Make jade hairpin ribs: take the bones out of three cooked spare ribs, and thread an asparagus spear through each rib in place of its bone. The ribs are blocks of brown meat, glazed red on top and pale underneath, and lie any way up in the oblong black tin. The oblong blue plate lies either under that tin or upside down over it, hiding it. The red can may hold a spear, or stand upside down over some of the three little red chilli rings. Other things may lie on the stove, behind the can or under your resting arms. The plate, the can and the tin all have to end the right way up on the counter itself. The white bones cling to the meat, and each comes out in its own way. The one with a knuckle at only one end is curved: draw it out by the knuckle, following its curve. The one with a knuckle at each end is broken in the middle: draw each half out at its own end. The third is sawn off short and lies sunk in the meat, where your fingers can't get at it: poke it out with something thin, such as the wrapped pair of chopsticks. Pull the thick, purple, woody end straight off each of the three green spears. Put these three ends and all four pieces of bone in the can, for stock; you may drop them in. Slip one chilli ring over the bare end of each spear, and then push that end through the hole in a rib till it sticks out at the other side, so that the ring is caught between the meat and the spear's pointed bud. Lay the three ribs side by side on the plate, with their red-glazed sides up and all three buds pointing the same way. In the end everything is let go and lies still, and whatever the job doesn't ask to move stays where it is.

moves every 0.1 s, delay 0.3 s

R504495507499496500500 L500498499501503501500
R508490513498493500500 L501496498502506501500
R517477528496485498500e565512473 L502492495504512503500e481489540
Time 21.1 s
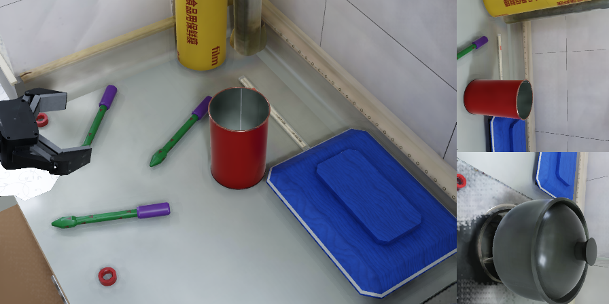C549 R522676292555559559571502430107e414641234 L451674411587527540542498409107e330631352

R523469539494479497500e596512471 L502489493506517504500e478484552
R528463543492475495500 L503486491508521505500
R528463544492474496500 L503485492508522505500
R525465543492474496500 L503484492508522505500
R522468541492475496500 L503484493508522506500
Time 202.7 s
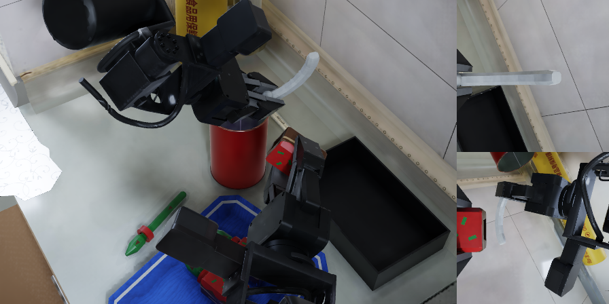C549 R516647375515500599544411493042e515615240 L512663412570560538527526407016e430572436

R487523488497497493490e493509494 L488511510502494496490
R496512494 L495504505501497498490
R500506497 L498503502
R502503498
R502502499
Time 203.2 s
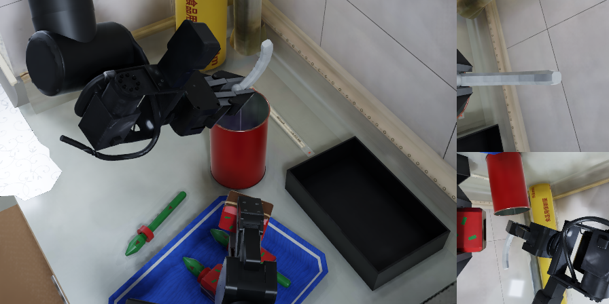C549 R502664366503505600516401504042e511619237 L502668422571541557551526418016e432589440

R501502499
R501502499
R501502498
R501503498
R501503499
R501502499
R501502499
R501502499
R501502499
R501502499
R501502499
R501502499
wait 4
L500501500
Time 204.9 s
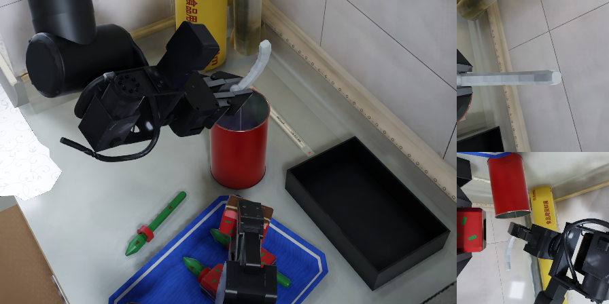C549 R502666366503506600516401505042e511619237 L502669423570541558552526418016e432590440

L500503500
L500503500500500500518
L500501500500500500518
L500500500500500500515
hold
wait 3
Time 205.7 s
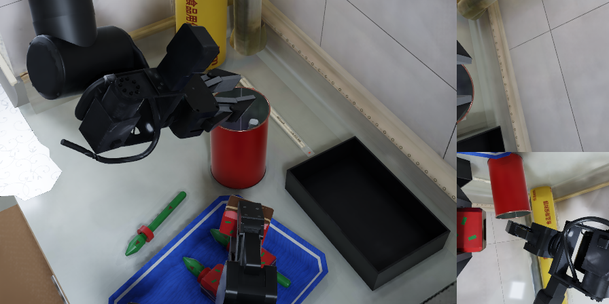C549 R502666366503506600516401505042e511619237 L502670423570541558552526418032e432590440

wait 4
L501496498497500502500
L501492496493500504500
L503482493486500507500
L504476490480499510500
L500480482480495510500
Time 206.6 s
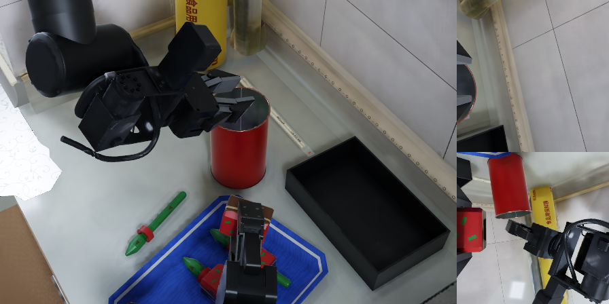C549 R502666366503506600516401505042e511619237 L502670422570544557551525418032e432589440

L494491474481493510500
L482514462483489510500
L474527456486485510500
L463541449486486511500
L460542450487487509500
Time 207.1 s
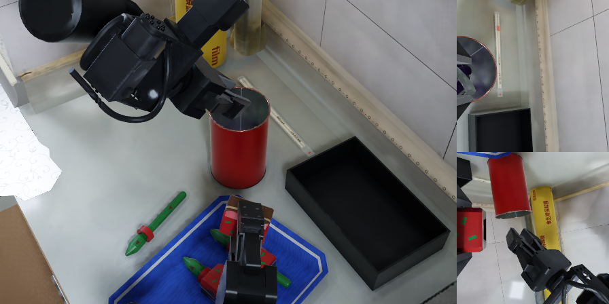C549 R502666366503506600516401505042e511619237 L499666414552574543556508418032e424579441

L453543453487488509500
L450542455487489507500
L451538461488490506500
L453536464489491507500e521536481
L467525475493494505500e519522482
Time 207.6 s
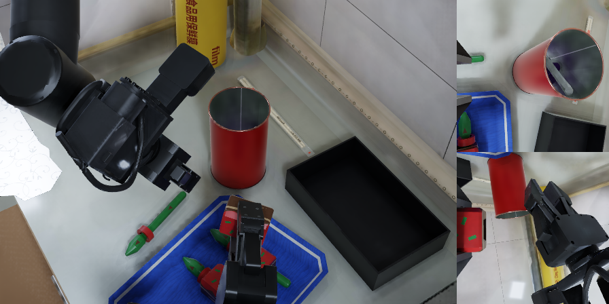C549 R502666366503506600516401505042e511619237 L479684393529589535575502434032e436596437

L478515484496497503500
L490507493
L496503496
hold
hold
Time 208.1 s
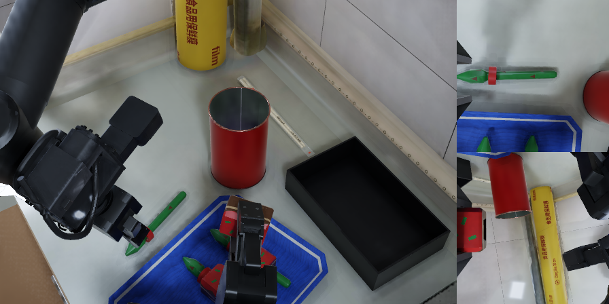C549 R502666366503506600516401505042e511619237 L463696381518595526583500444032e443610431

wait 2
L500508501
L501517503501499500500
L501526506
L503530507
L501522506
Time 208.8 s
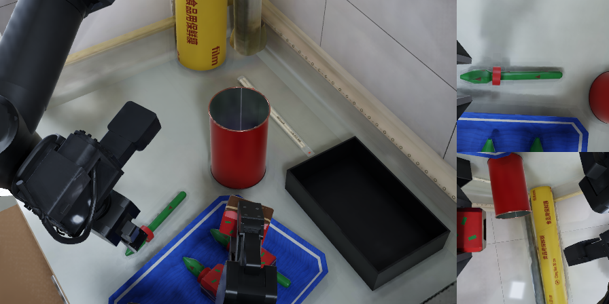C549 R502666366503506600516401505042e511619237 L462698380518595526583499444032e443612431

L499512504
L499504502500499500467
L499502502500499500467
L499501501500500501479
L499501501500500501482
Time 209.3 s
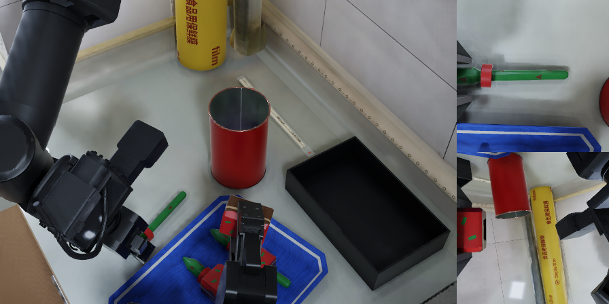C549 R502666366503506600516401505042e511619237 L464708382518595527583500444027e441618431

L499501501500500500482
L499501501500500500482
hold
hold
hold
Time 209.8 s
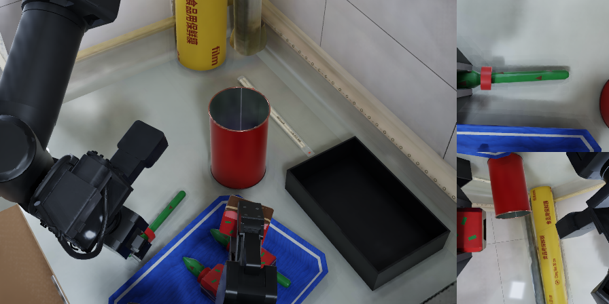C549 R502666366503506600516401505042e511619237 L464708382518595527583500445019e441618431

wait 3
R502501500498499499490 L499493501
R505502500495498497490 L499486501
R513503501489495494490 L503478497500505498490
R518502502485493491490 L507473494500510496490
R525501503484492489490 L510475490501518494490
R525501502482491489490 L512479487502523493490e513468495
R527501502482491488490 L512482487503524493490e511469495
R526500503482490488490 L513481487503524492490
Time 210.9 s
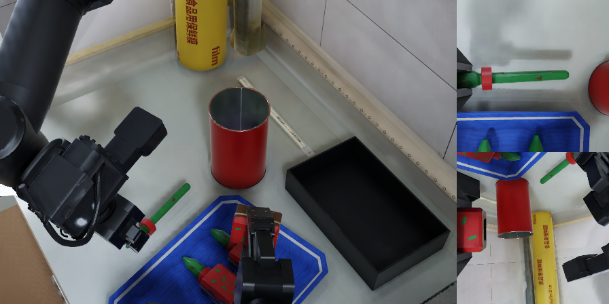C549 R506669365495525597508404525042e512614236 L465700380524594524577497436019e442611432

R522502504483491490490 L513482487502524492490
R519500505485492490490 L512482487502525492490
R505500503492496494490e504502509 L513482487502525492490e491475507
R494498503e499506500 L512482487502524492490e487477508
R491502500 L513483490502520492490
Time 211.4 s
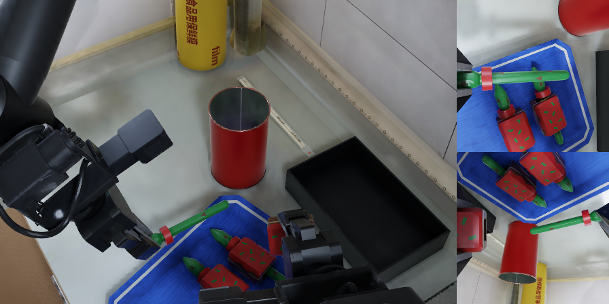C549 R516673364487558580486419556042e517609241 L471691372545589511542490410019e445597430

R496501500 L511485491502518493490
L507489494501513496490
L505493497501508497490e492493505
L503496499501503498490e493500505
L502498500
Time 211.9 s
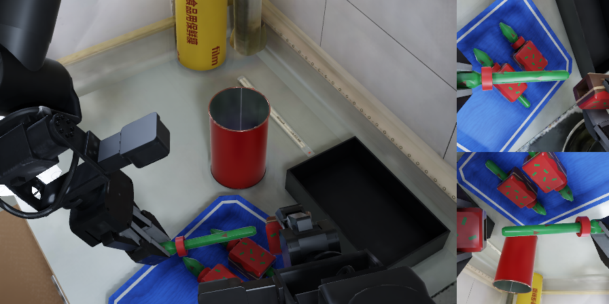C549 R515673365487562578482421559042e517610243 L476683365556582493504489401019e442585432

hold
hold
hold
R498500501500499500490
R497500502500498499490
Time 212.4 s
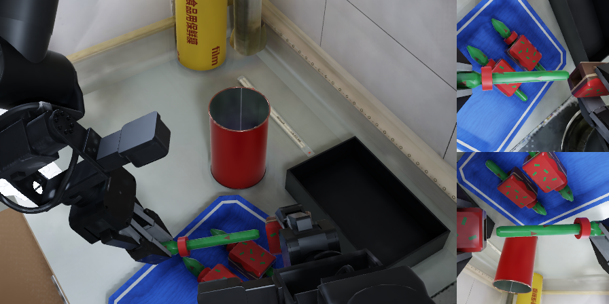C549 R515673365487562578482422559042e518610243 L477682365557581491499490401019e441584433

R496501503
R496501502
R495501501
R493502501
R494502501499499500490
R494502500
R494501500
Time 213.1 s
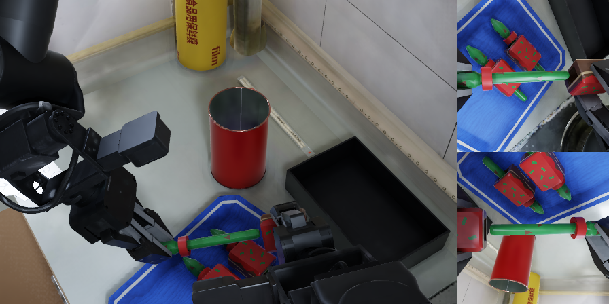C549 R514673366487562578480422559042e518610243 L477682365557581491499490401019e441584433

R494502500
R493502499
R495502499
R496502499
R496502499
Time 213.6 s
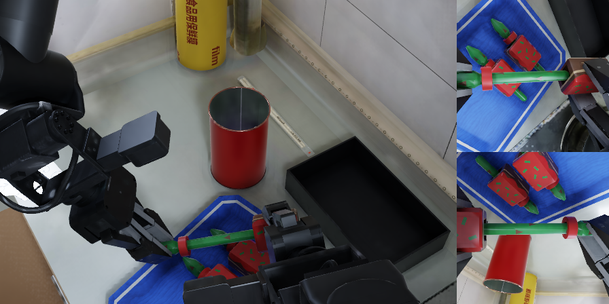C549 R511673366486562577479422559042e518610244 L477682365557581491499490401019e441584433

R495502499
R497502499
R499501499
R499501499
R499501499
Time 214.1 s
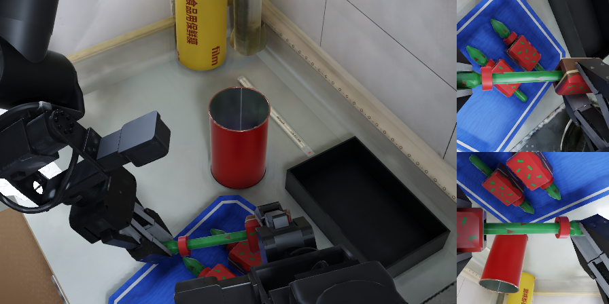C549 R510674366486562577479422559042e518611243 L477682365558581491499490401019e441584433

R499501499
R499501499
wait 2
R494502500
R488503499
R481505498
R477506498
R476506498
R475506498
R472506498
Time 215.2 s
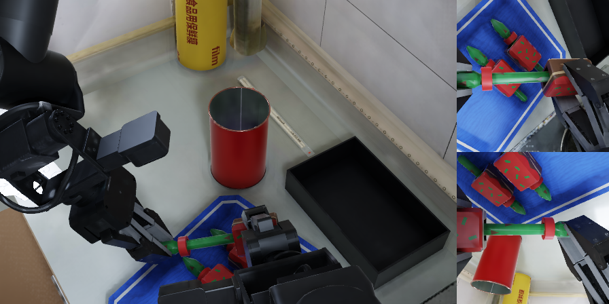C549 R505675366487562577479422559042e517612243 L477682365557581491499490401018e441584433

R473506498
R479504499
R483503499
R490502500
R495501500
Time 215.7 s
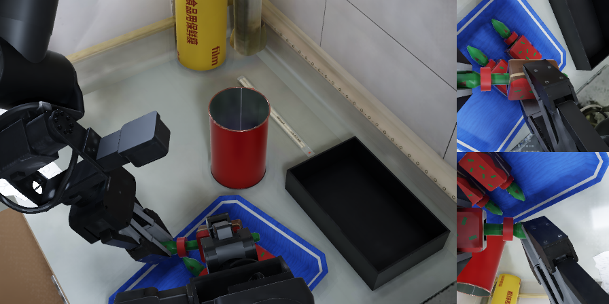C549 R494678365487562577479422560042e516615243 L477682365557581491499490401018e441584433

R498500500
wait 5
L500500500500500500516
L500500500500500500516
L500500500500500500514
R502500501
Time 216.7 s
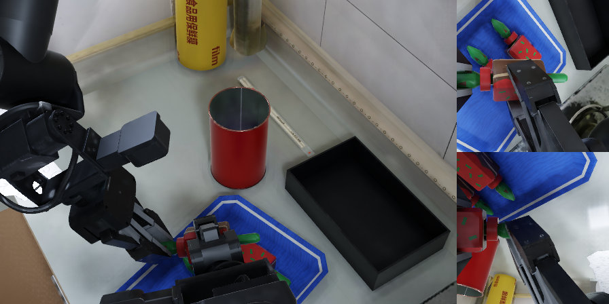C549 R491678365487562577480422559042e516616243 L477682365557581491499490401019e441584433

R502500501
hold
R502500500
R502500500
hold
L492502500
L485504499
L472508497
L463510497
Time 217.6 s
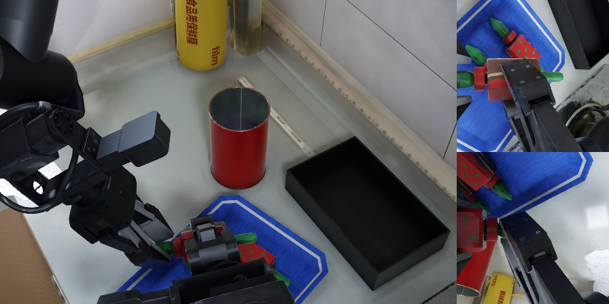C549 R490679365486562577479422559042e516616243 L477682365558581491499490401033e441584433

L467510497e485528514
L476508498e482523514
R500502499498502501490 L493500506500500502500
R500503498496504502490 L502495514501500504500
R496506495491509506490 L516484534505499505500
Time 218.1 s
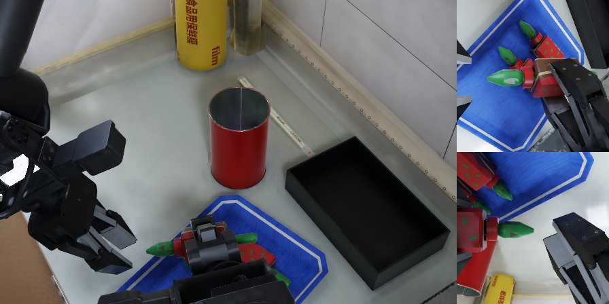C549 R490679365486562577480422559042e516616243 L464685364558581491498490400033e437591436

R494508493486513508490 L522478547507499507500e459433505
R492508492484514509490 L530471557508499507500e450432500
R492508492485515510490 L534468558507499506500
R493508492484516510490 L535466560508499506500
R492509492484515510490 L533468561509499507500
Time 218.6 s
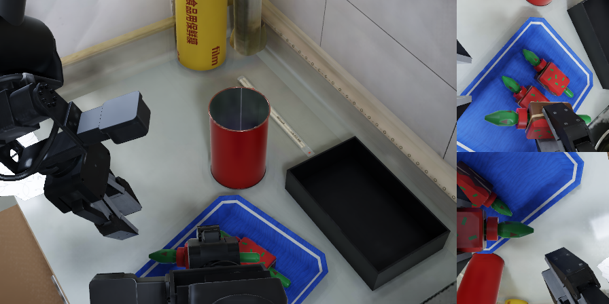C549 R491683362492574567497433574042e517618245 L467681378546589496500496400033e427575439

R492508494485515510490 L533469561509500507500e492472483
R493509493484516510490 L531470561508499508500e500481485
R493508493484515510490e499520526 L528473554507498507500
R493508494484515510490e497521526 L526476548507499506500
R494510494484516510490 L517484533505500504500
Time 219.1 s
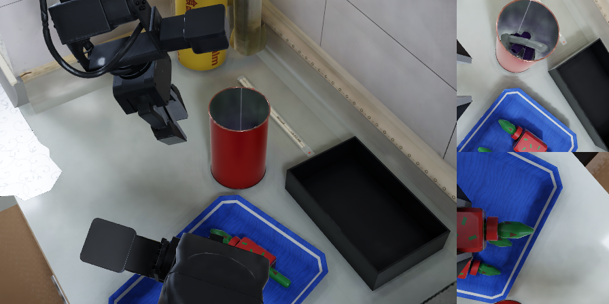C549 R489688357494589544533460586042e519624255 L481668407531595508500509400033e416553432

R494510494485515510490 L512490522503500502500
R496512496488512508490 L504496509
R497515497491509505490 L502499503
R497519498495504503490
R497521500
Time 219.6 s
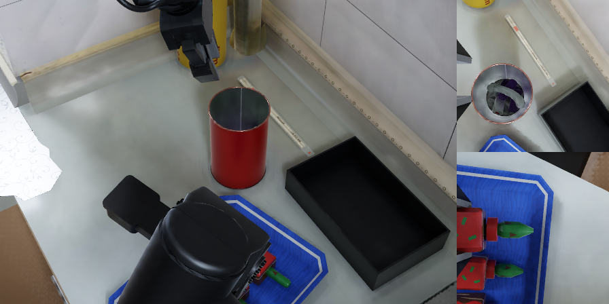C549 R486694352486597520561493579042e518632267 L491659424524596516500517401033e420548426

R498518500
R498514500
R499507500500500500514
R499502500500501500507
R499500501500500500505
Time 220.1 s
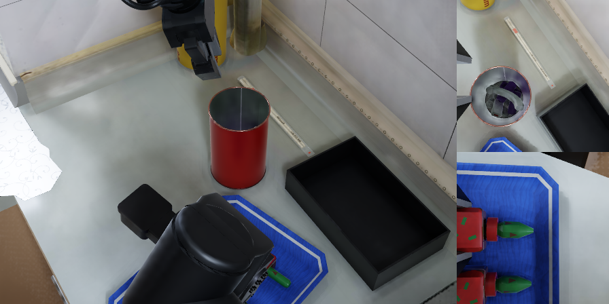C549 R486703352483597515565500576042e516637270 L491659425524596516500517401033e420548426

R498499501
hold
hold
hold
hold
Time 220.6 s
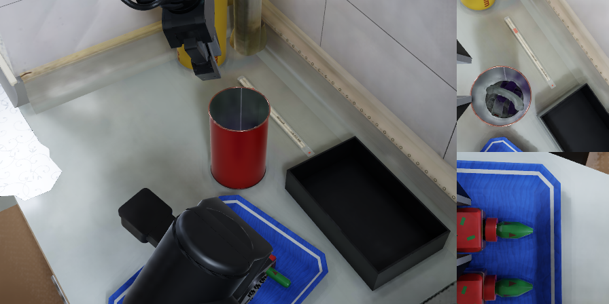C549 R485704352483597515566500575048e516638270 L491659425524596516500517401033e420548426

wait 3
R501493499 L500500501500500500540
R503486498 L500500501500500500540
R509472498 L500500500500500500540
R514462497 L500500500500500500540
R530454502 L500500500500500500532
R543451505 L500500500500500500519
R549452508502502499540 L500500500500500500506
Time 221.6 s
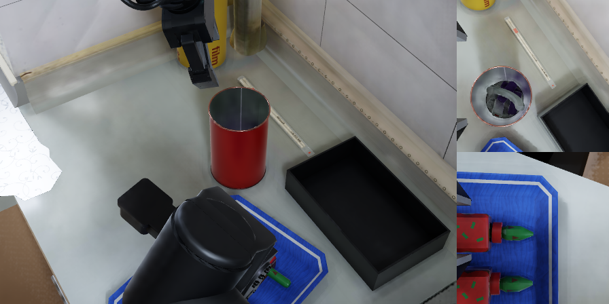C549 R486696350482597514565502576048e518633269 L491659425523596516499517401081e420548426

R547456507502502499540
R534469505501501499540
R523479504501501498530
R510491501500501499518
R505497501500501500508
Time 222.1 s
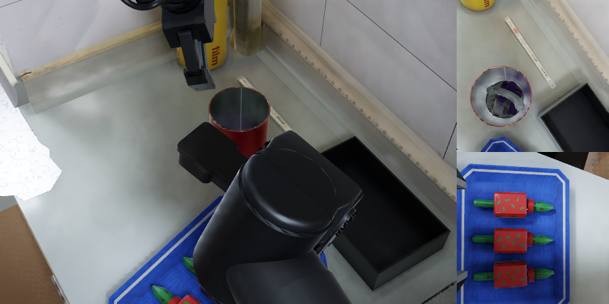C549 R505674351481597514565501576083e523620265 L491659425523596516499517401107e420548426

hold
hold
hold
hold
hold
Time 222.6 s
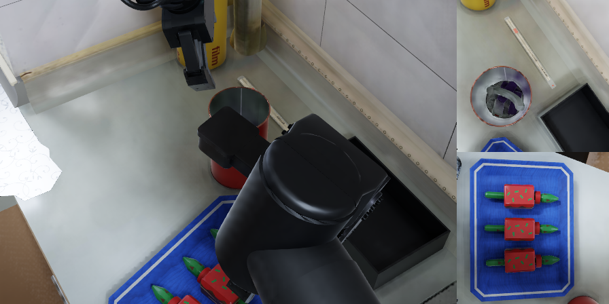C549 R509671352482597515566500575107e524618264 L491659425523596516499517401107e420548426

hold
hold
hold
hold
hold
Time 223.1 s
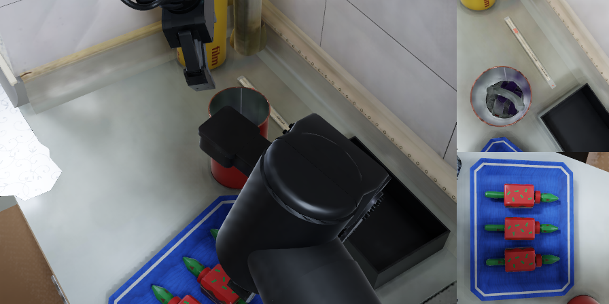C549 R509671352482597515566500575107e524617264 L491659425523596516499517401107e420548426

hold
hold
hold
hold
hold
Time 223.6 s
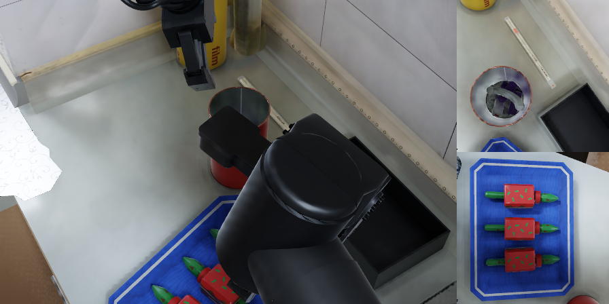C549 R509671352482597515566500575107e524618264 L491659425523596516499517401107e420548426

hold
hold
hold
hold
hold
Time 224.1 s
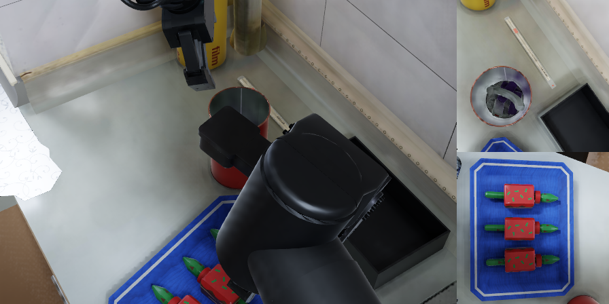C549 R509671352482597515566500575107e524618264 L491659425523596516499517401107e420548426

done
